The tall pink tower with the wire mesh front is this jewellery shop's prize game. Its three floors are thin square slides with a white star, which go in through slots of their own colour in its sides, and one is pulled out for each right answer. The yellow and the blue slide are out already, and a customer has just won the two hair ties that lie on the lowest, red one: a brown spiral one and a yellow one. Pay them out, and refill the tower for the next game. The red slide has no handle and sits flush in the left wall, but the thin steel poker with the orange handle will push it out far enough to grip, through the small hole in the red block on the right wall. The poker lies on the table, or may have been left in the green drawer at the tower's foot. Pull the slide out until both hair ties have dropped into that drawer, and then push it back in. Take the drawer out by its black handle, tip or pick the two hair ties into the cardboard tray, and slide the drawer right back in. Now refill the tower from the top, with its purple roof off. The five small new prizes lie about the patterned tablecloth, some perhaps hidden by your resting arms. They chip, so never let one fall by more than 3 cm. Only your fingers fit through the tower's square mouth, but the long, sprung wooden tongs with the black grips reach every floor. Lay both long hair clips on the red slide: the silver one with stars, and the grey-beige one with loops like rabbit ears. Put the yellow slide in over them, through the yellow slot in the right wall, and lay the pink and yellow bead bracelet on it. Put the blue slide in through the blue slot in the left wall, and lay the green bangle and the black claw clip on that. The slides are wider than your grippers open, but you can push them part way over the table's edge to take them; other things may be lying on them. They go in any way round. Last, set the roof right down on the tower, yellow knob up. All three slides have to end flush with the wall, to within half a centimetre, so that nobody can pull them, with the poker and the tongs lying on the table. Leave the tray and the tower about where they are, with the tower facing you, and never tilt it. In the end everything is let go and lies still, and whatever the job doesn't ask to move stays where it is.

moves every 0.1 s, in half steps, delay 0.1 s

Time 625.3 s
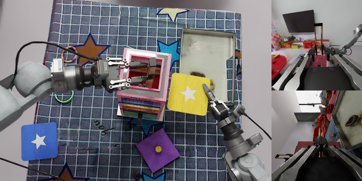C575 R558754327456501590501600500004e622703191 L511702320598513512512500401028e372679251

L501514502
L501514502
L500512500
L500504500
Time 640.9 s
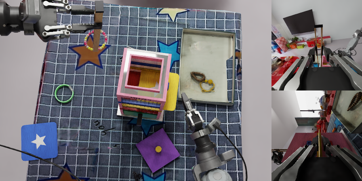C575 R541754319467501595501600499014e612711184 L483653332596525509506515401026e369669252

R504502502 L554462462498514497490
R504502502 L556466461497516495490
R504502502 L556474466491516494490
L553480468489514491490
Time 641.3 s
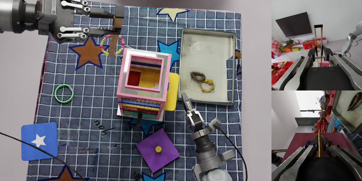C575 R541754319468501595501600499014e612711184 L493647326597523500497512401026e373671258

L545490474489510491490
L536494478490508492490e509498516
L521498488493506497490e503488508
L516508491496504498490
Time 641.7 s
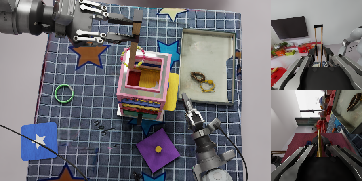C575 R541755319468502595501600499014e612711184 L502645321598517492491505401026e376673263

L516512491495504496490
L516518491495504496490
L513514494
L511512492496502498490
